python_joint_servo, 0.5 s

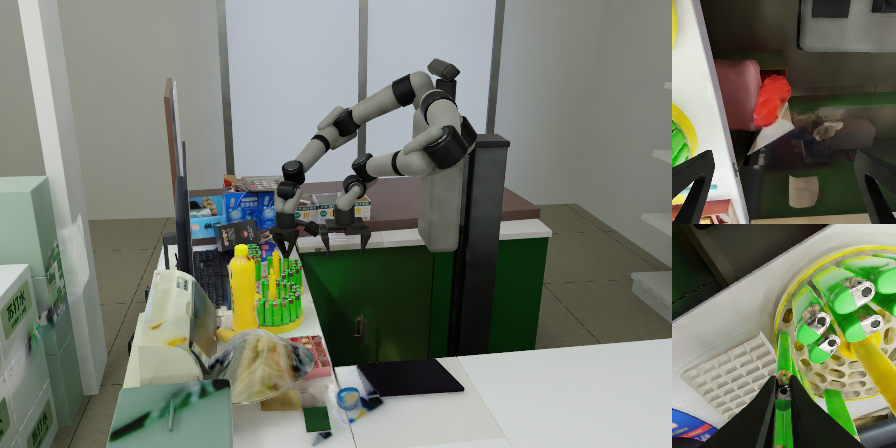R joints -62 13 -77 -73 -27 -11 -69, 456 32 93, 0 0 -100, 42 91 0, 9. L joints -53 73 -75 -141 -7 59 -58, 296 185 154, -3 1 -100, -100 -1 3, 89. Camera 501 1795 830, -10 -93 -34, -99 11 0
right.servo_j([-1.081, 0.230, -1.339, -1.276, -0.471, -0.185, -1.196])
right.gripper.move(0.009)
left.servo_j([-0.927, 1.282, -1.307, -2.467, -0.118, 1.024, -1.017])
left.gripper.move(0.089)

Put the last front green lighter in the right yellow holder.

right.servo_j([-1.069, 0.222, -1.339, -1.261, -0.481, -0.185, -1.190])
right.gripper.move(0.002)
